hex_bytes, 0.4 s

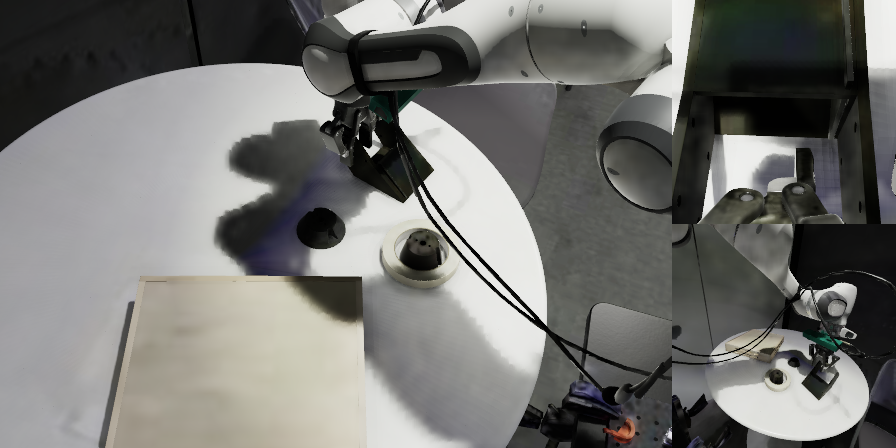R 31 828 830, 3 100 -2, -61 0 -79, 41. Camera 884, 0 77 64, 100 0 0

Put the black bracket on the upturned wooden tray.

8028007F880280A802FEA
